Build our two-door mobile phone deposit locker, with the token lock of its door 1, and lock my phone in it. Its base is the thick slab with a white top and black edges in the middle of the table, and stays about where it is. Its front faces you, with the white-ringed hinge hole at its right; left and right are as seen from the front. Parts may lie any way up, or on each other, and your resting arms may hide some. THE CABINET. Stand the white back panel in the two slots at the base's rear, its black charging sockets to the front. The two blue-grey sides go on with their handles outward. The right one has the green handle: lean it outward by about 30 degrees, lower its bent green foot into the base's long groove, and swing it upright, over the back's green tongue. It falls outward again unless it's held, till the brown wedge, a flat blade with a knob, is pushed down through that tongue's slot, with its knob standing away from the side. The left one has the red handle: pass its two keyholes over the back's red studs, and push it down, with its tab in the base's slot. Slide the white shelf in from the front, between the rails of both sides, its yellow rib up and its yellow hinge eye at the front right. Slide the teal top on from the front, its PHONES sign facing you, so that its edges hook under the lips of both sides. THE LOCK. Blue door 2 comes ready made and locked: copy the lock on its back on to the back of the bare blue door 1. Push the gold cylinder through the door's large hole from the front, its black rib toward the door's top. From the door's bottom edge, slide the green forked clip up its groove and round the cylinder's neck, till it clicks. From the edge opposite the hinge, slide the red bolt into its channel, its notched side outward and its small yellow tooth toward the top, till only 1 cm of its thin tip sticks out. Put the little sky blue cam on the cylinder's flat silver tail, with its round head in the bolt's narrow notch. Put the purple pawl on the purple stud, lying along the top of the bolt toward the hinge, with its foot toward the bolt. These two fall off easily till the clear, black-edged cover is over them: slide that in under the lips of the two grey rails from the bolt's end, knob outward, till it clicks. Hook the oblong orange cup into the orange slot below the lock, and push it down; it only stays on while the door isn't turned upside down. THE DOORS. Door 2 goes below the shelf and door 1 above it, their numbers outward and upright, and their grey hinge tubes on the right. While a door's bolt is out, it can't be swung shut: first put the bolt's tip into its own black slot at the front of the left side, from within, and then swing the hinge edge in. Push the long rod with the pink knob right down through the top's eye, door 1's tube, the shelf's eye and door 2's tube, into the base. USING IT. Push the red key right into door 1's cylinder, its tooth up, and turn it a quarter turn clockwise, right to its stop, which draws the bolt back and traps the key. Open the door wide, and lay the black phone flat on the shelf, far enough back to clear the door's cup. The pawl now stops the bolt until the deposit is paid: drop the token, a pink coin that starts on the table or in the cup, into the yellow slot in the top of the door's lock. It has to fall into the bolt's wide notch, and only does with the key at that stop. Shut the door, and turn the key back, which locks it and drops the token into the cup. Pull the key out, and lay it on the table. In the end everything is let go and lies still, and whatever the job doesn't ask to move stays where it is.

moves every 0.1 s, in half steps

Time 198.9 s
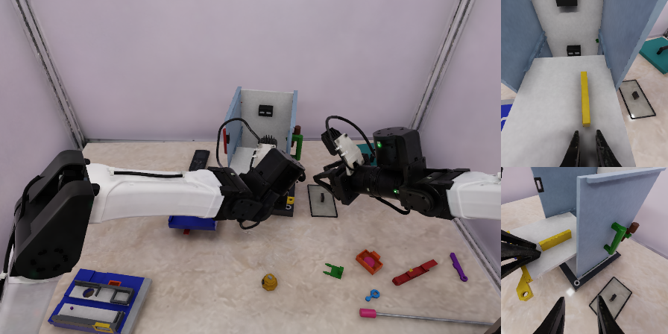C541 R539620385441543568572491568032 L507627387511552585599500487017

R496510581514510525500 L499492494
R498512563509508520500 L498492496
R498508561511508519500 L498492501502498499489
R497498565515506522500 L497492504502498499489
R498504576516508524500 L498492505501498497494
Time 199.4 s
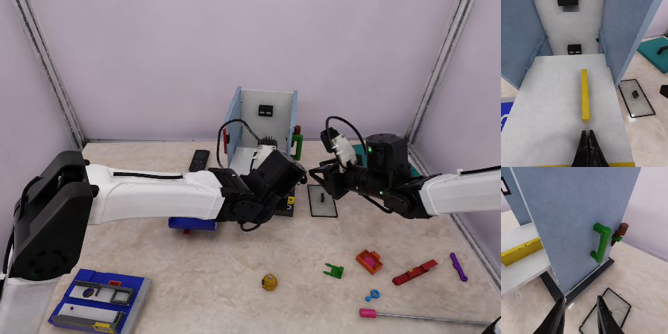C541 R540628397443537574578494563032 L507627386510552585599500488003

R499502564511506519500 L500494504
R492484559513506518500 L500494504
R485462553517502518500 L502494504
R482458557517502518500 L502494504
R486464555514504516500 L502494504
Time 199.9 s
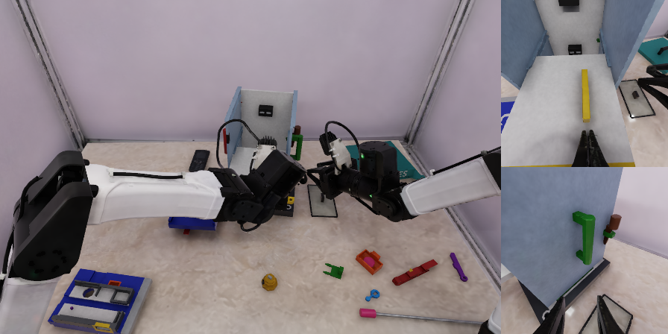C541 R540635405445532577581498559032 L507627385510552585599500488003

R489464543513502514500 L502494504
R487460537512500512500 L502494504
R485460534511500510500 L502494504
R483462534511500508500 L501496502
R480466534508500507500 L503496501
